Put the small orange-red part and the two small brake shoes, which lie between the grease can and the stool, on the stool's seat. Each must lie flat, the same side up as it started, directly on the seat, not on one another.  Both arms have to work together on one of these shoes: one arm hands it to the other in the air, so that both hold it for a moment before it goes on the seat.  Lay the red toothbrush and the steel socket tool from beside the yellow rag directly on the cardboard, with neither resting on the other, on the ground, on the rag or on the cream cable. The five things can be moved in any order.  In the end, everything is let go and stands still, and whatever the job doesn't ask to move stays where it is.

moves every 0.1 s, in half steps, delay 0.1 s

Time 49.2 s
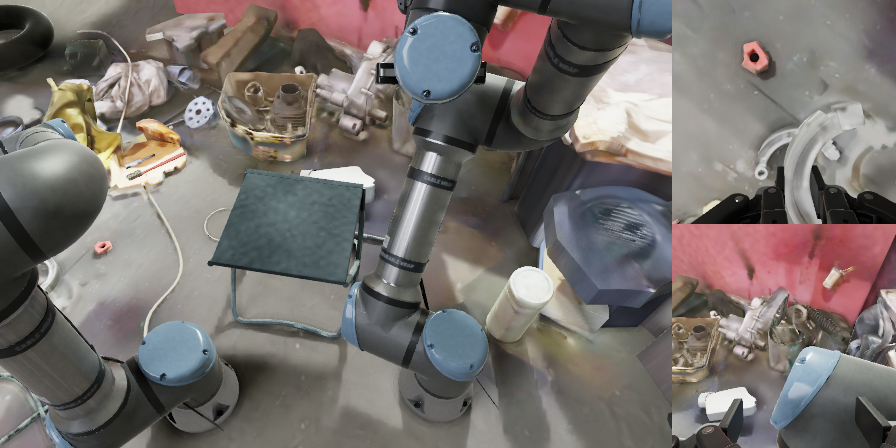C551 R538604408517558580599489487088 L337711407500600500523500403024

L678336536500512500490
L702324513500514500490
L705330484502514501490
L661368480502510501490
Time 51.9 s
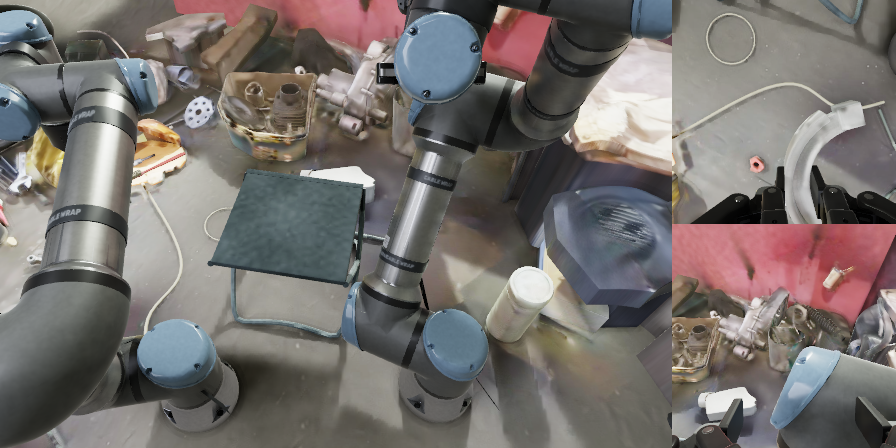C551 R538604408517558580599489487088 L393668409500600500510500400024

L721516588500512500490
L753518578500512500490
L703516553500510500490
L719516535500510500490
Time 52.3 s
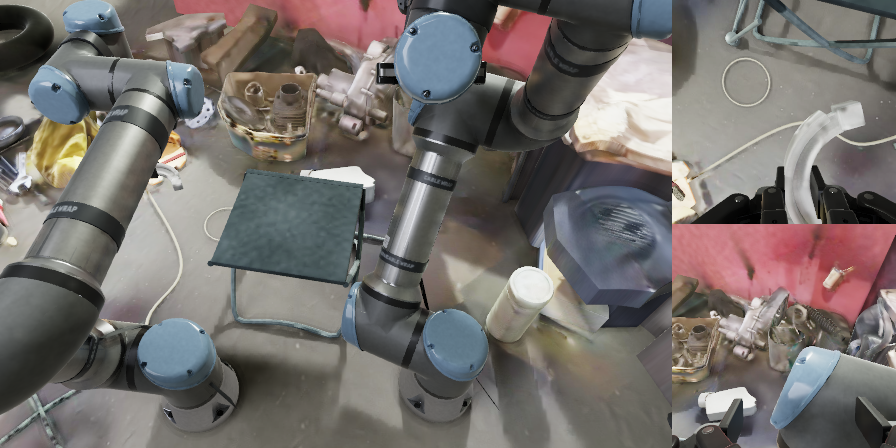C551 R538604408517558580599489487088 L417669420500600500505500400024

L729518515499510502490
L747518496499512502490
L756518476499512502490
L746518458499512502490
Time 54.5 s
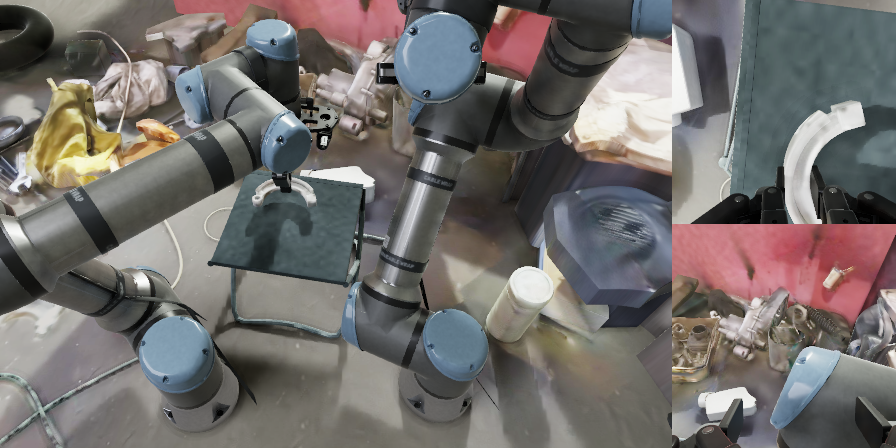C551 R538604408517558580599489487088 L480673414500600500495500400024

L498512499
L498510499
L498510499
L499508502
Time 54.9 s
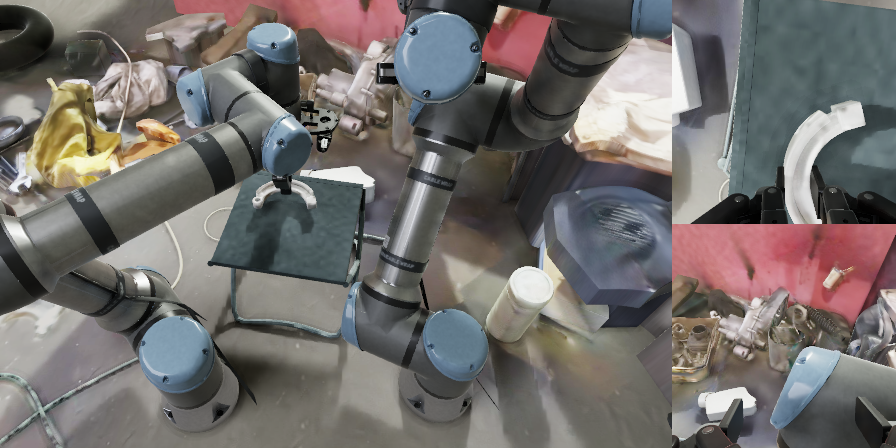C551 R538604408517558580599489487088 L480675414500600500495500400024

L499508502
L499508502
L500508500
L500508500
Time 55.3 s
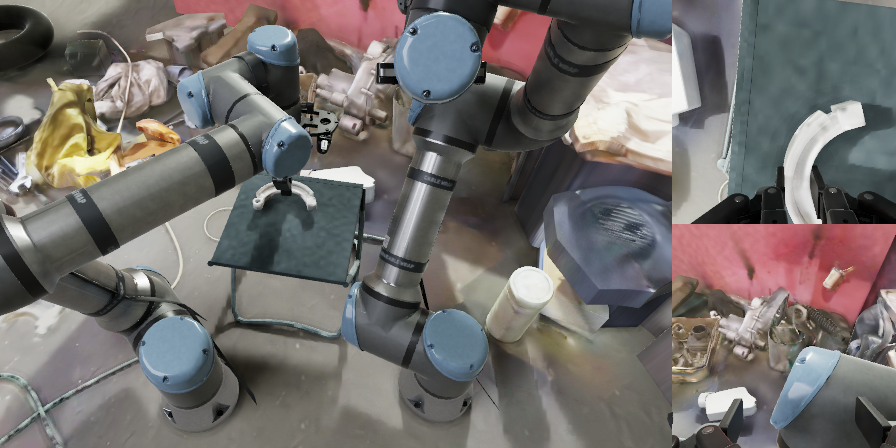C551 R538604408517558580599489487088 L480676414500600500495500400024

L498508499
L500508500
L500508500
L499508502
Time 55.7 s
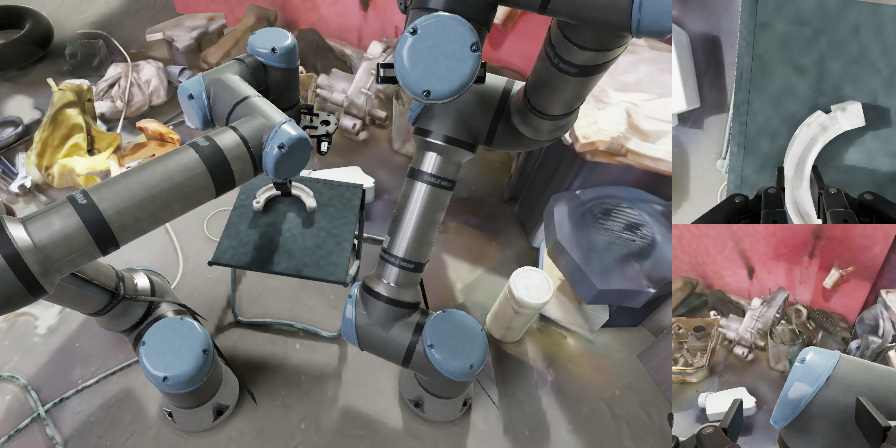C551 R538604408517558580599489487088 L480677414500600500495500400024

L499508502
L499506502500500500522
L498504499500500500522
L498502499500500500522
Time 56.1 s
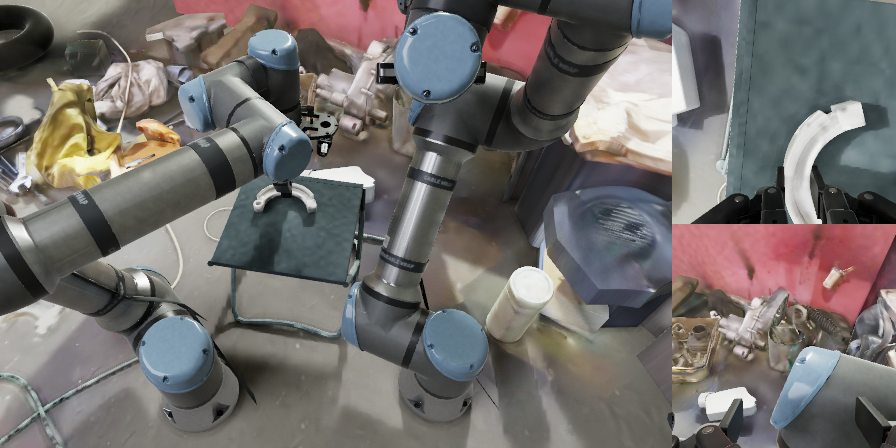C551 R538604408517558580599489487088 L480677414500600500495500400024

L498502499500500500522
L498500499500500500521
L499500502500500500505
hold
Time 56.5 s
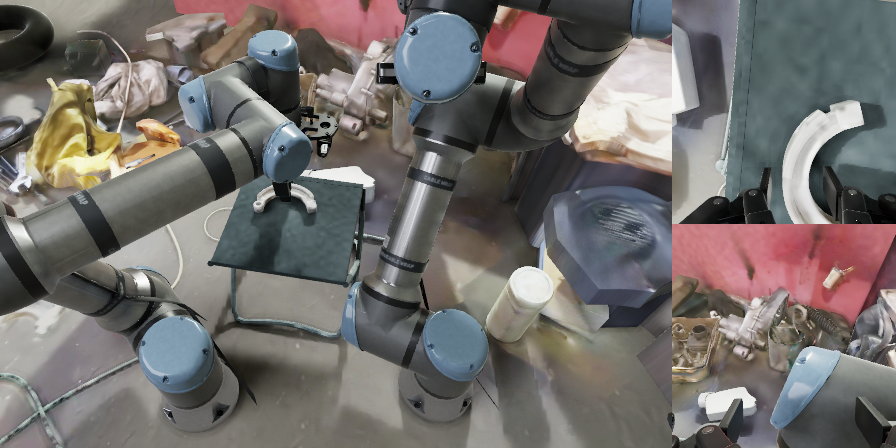C551 R538604408517558580599489487088 L480678414500600500495500400046

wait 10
L476476497
L423422487500498500500
L367370471500494500500
L353358463500494500500
L380386465
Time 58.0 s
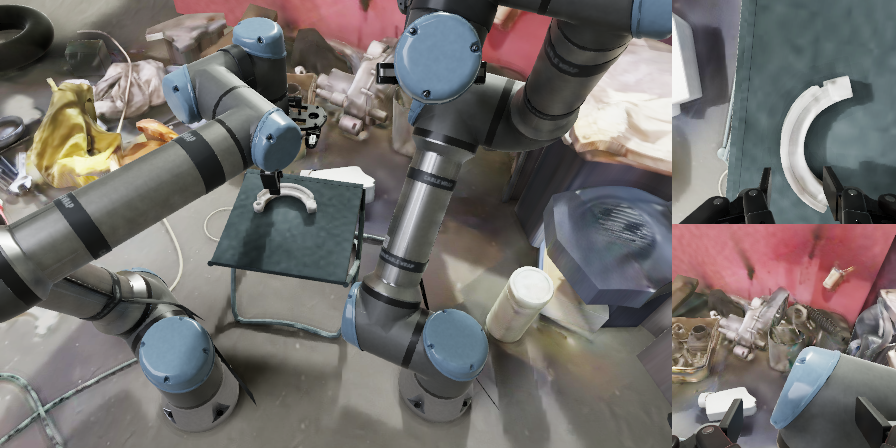C551 R538604408517558580599489487088 L473670414500600500496500400046

L420426474
L455460481
L478480491
L489492495
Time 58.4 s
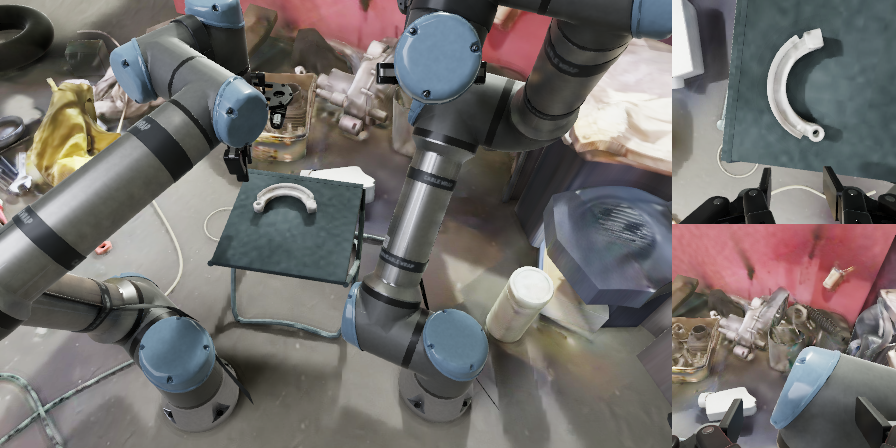C551 R538604408517558580599489487088 L461659410500600500498500400046

L495496497
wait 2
L497504505500498500500
L488516523500492500500
L474536550500482500500
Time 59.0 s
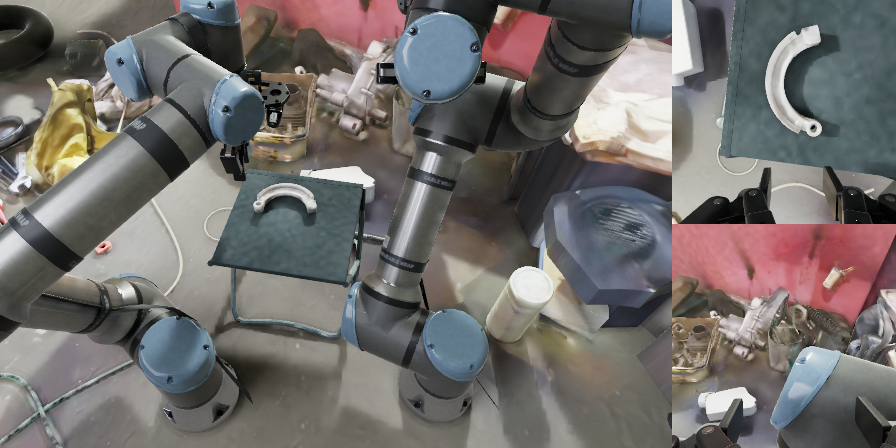C551 R538604408517558580599489487088 L460658410500600500498500400046

L452562581500470500500
L422590609500458500500
L385618631500446500500
L343644642499438502500
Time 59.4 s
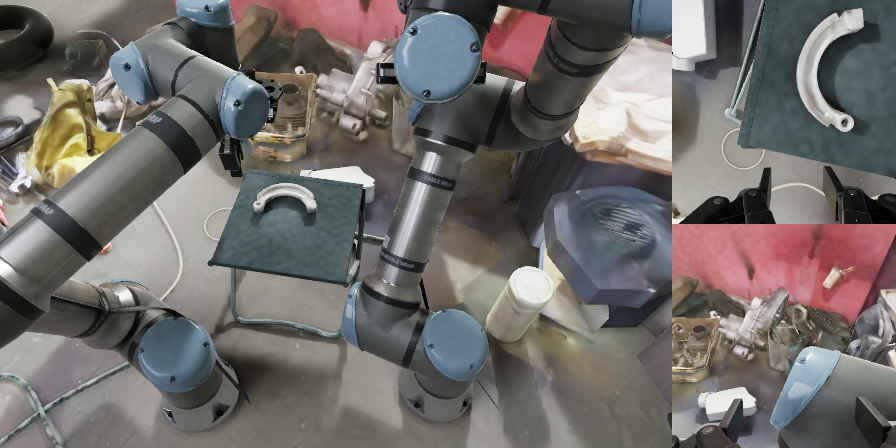C551 R538604408517558580599489487088 L455664419500600501509501400046

L365620611499450502500
L329636603499444502500
L291654589500440500500
L326626564500450500500
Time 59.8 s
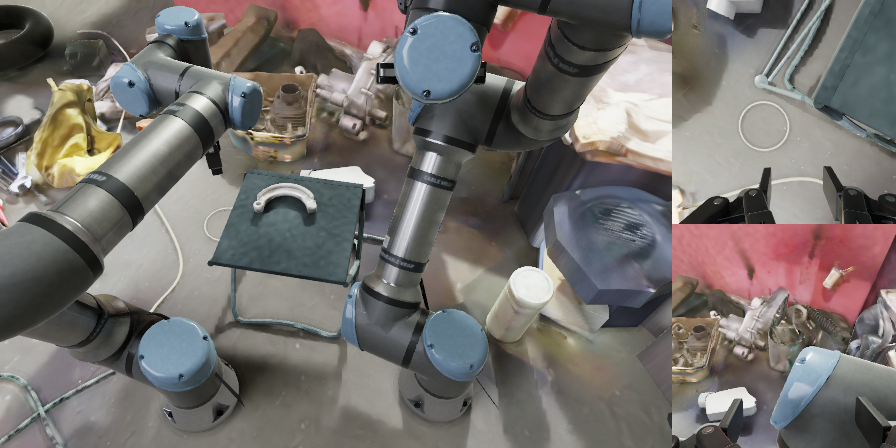C551 R538604408517558580599489487088 L438680434500600501532501405046

L288648549498444499500
L259662524498438499500
L302632511498450499500
L275648487498446499500
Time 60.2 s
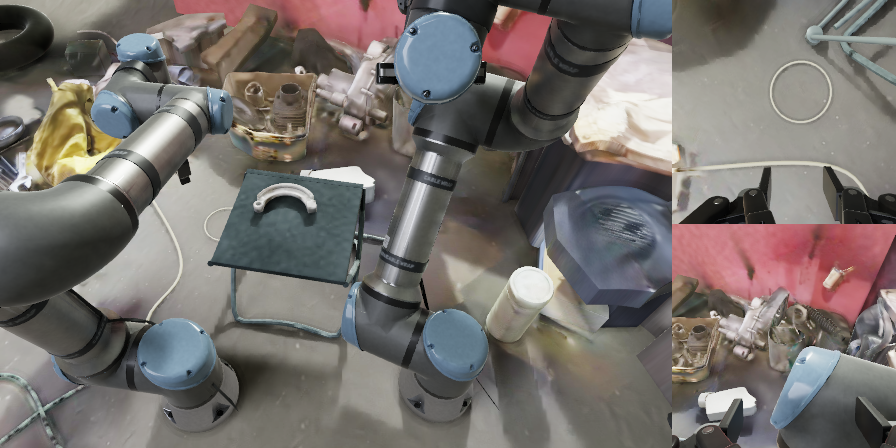C551 R538604408517558580599489487088 L413697442500600500554500416046

L265656457500444500500
L312626458500456500500
L305632435500452500500
L311630418498452499500
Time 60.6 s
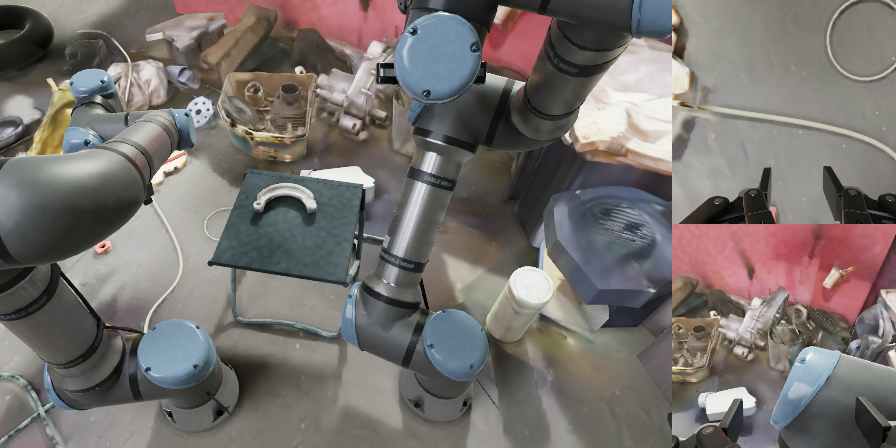C551 R538604408517558580599489487088 L387714439500600500571500429046

L319626404498454499500
L341614403498458499500
L381588419500468500500
L423560442500478500500
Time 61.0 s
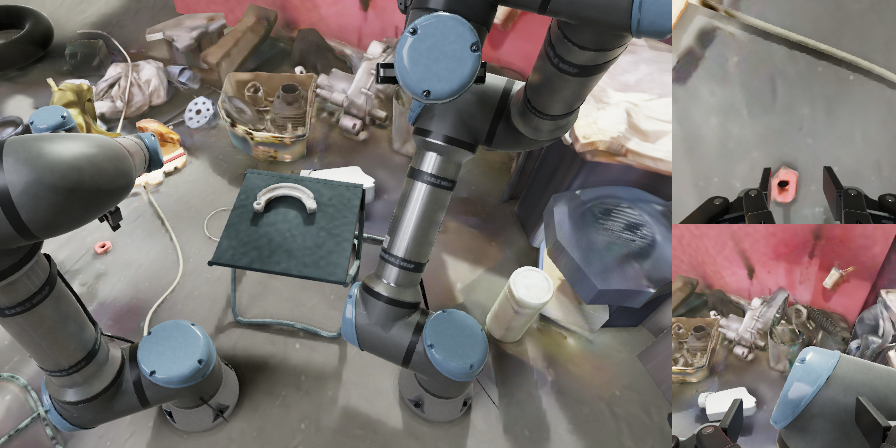C551 R538604408517558580599489487088 L365728430500600500583500444046

L457536464500488500500
L478520479500494500500
L490512489
L495506492
